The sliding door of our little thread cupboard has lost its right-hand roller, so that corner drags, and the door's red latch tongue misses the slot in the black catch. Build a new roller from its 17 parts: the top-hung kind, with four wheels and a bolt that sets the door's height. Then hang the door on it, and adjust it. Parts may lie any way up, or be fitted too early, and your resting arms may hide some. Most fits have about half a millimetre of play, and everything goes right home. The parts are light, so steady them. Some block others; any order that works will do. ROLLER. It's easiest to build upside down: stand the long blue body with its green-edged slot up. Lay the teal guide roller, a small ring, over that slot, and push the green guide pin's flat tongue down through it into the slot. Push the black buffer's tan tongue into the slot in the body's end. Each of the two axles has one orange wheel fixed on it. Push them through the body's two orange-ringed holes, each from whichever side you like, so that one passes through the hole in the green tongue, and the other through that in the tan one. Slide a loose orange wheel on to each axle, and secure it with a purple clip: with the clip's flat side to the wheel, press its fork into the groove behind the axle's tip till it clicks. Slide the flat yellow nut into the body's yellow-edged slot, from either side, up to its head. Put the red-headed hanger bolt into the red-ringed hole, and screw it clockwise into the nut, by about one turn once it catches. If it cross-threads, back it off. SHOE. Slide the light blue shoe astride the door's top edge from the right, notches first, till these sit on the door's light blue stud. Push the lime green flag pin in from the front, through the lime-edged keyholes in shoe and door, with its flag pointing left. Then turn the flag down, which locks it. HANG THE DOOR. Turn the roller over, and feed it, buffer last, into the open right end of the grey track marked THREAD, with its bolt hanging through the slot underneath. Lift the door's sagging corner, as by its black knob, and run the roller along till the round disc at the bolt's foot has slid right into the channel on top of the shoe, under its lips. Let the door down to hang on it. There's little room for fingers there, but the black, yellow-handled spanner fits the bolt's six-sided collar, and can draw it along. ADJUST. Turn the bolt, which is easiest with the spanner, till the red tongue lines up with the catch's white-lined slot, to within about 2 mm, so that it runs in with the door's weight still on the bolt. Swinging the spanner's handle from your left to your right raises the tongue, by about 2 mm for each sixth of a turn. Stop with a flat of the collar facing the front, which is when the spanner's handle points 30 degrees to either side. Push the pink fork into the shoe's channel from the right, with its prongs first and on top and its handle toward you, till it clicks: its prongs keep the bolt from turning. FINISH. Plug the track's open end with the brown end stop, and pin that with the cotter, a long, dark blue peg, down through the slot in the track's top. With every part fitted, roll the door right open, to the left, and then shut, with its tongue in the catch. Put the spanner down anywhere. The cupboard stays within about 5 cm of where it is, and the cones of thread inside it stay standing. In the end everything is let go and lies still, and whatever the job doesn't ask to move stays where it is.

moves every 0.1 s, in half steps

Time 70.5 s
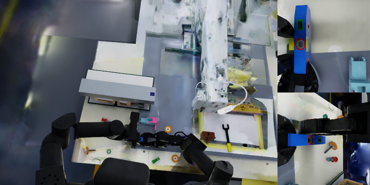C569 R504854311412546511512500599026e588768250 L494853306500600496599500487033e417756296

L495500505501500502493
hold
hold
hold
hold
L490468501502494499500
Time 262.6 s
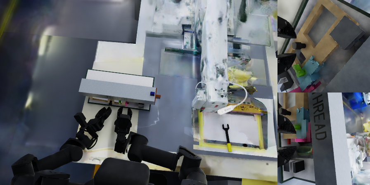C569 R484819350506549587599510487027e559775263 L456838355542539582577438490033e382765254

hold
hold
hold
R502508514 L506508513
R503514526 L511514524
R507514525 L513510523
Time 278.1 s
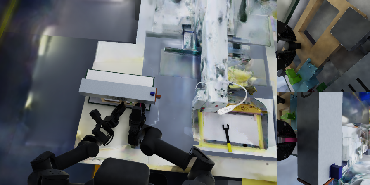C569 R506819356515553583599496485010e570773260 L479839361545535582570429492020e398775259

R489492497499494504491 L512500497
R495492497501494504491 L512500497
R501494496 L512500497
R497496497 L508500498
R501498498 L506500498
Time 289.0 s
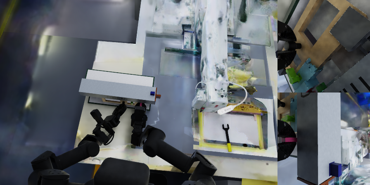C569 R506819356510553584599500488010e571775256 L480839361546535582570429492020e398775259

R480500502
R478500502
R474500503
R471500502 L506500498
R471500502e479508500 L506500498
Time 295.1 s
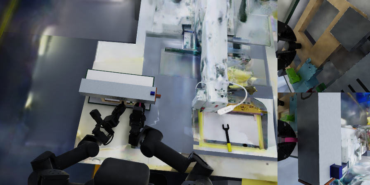C569 R505819357512552585599499486010e568776255 L479839361545535582570429492020e398775259

R492498500 L508500498
R496498499 L508500498
R499498498 L508500498
R503498497 L508500498
R508500498 L503500497
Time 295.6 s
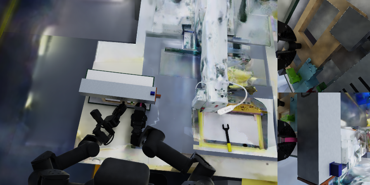C569 R506819357510552585599500488010e570776254 L480839361546535582570429492020e398775259

R504500499
hold
hold
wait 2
R500500500499500502491
R501500502497498503491
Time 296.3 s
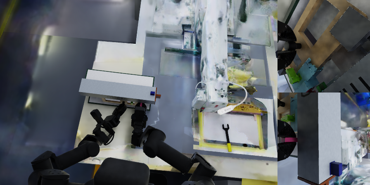C569 R506819357509552585599501489010e571776254 L480839361546535582570429492020e398775259

R496500501
R494498502
R490500503
R487502504
R484502501
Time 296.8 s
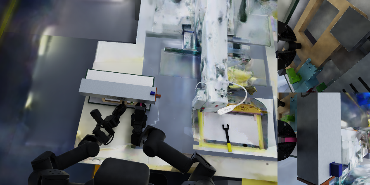C569 R506819357510553584599500488010e570776255 L480839361546535582570429492020e398775259

R482500501
R480498502 L504500499
R478498504 L504500499
R472500504 L504500499
R468500503 L506500498
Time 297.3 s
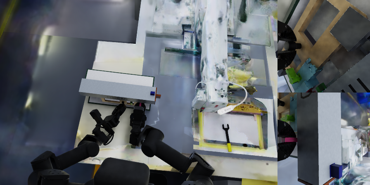C569 R505819357512553584599499487010e569776255 L479839361545535582570429492020e398775259

R468500503 L508500498
R470500504499494504491 L508500498
R470500504499494504491 L508500498
R474498503499494504491 L508500498
R478498502499494504491 L510500497
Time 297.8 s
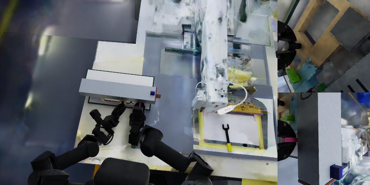C569 R505819357512553584599499486010e568776255 L479839361545535582570429492020e398775259

R478498502499494504491 L510500497
R478498502499494504491 L510500497
R478498502499494504491 L510500497
R478498502499494504491 L510500497
R478498502499494504491 L510500497
R478498502499494504491 L510500497
R478498502499494504491 L510500497
R478498502499494504491 L510500497
R478498502499494504491 L510500497
R478498502499494504491 L510500497
R478498502499494504491 L510500497
R478498502499494504491 L510500497
R478498502499494504491 L510500497
R484498502499494504491 L510500497
R490498501499494504491 L510500497
R490500501499494504491 L510500497
R496500499 L510500497
R500500500 L510500497
L508500498
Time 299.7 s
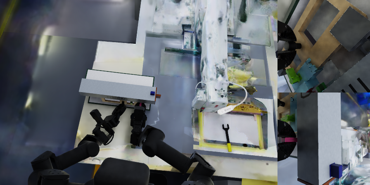C569 R506819357510553584599500488010e570776255 L480839361545535582570429492020e398775259

R500500500 L505500496
R506500498 L505500496
R504500499 L504500499
L501500498
hold
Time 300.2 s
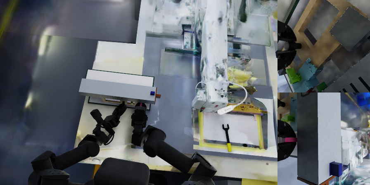C569 R506819357509553584599501489010e571776254 L480839361546535582570429492020e398775259

hold
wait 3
R499500498
R499500498502500499491
R496498499
R494498500
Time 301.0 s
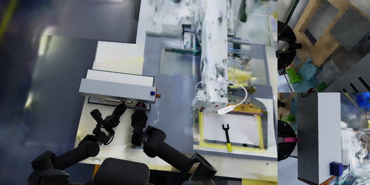C569 R506819357508553585599501489010e571776254 L480839361546535582570429492020e398775259

R490500501
R488502503
R488502501
R485500500
R484498502 L503498497
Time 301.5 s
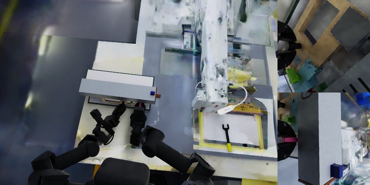C569 R505819357510552585599501488010e569776255 L480839361546535582570429492020e398775259

R480498504 L503498497
R476498505 L504498499
R474498503 L506498498
R474498503 L508498498
R474498503 L508498498
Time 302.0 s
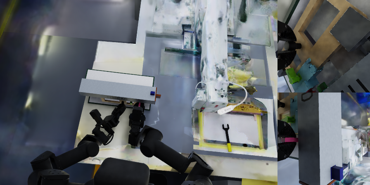C569 R504819357512552584599500487010e568776255 L479839361545535582570429492020e398775259

R476498505 L510498497
R480498504 L510498497
R484498502 L510498497
R484498502 L510498497
R482498503 L510498497
R482498503 L510498497
R482498503 L510498497
R484498502 L510498497
R484498502 L510498497
R482498503 L510498497
R482498503 L510498497
R484498502 L510498497
R484498502 L510498497
R482498503 L510498497
R482498503 L510498497
R484498502 L510498497
R490498503 L510498497
R494498502 L510498497
R496498501 L510498497
R502498499 L510498497
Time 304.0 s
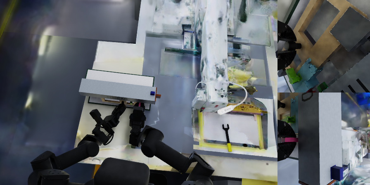C569 R504819357510552585599500488010e569776255 L479839361545535582570429492020e398775259

R506498500 L510498497
R506498500 L507500496
R504500501 L503500497
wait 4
R500500500
R500500500499502498491
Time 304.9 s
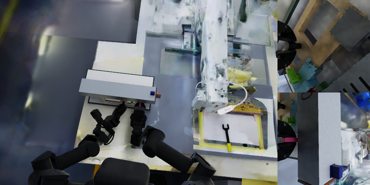C569 R505819357509552585599501489010e570776255 L480839361546535582570429492020e398775259

R496500501
R494500502
R490500503
R488502503
R486500502
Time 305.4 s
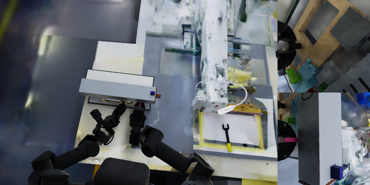C569 R504819357511553584599500487010e569776255 L480839361546535582570429492020e398775259

R484498501
R480498502 L503498497
R476498503 L503498497
R476498505 L504498499
R480498504 L506498498
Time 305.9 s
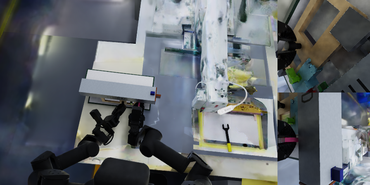C569 R503819357512553584599499486010e567777255 L479840361545535582570429492020e398775259

R480498504 L508498498
R484498502 L508498498
R488498503 L508498498
R488498503 L508498498
R486498502 L508498498
R486498502 L508498498
R487498504 L508498498
R487498504 L508498498
R486498502 L508498498
R486498502 L508498498
R487498504 L508498498
R487498504 L508498498
R486498502 L508498498
R486498502 L508498498
R487498504 L508498498
R487498504 L508498498
R492498502 L508498498
R498498501 L508498498
